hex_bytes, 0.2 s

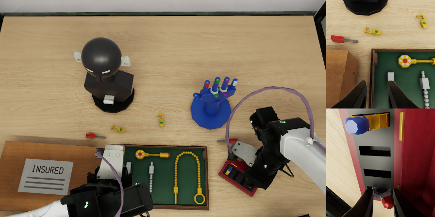R 255 836 150, -7 97 -25, 60 24 76, 22. L -115 760 171, 1 71 71, 100 1 -2, 25. Camera 871, 1 92 40, 100 -1 0

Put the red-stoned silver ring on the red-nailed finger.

8177FF80180681C7F1C33800800800800800800BBF
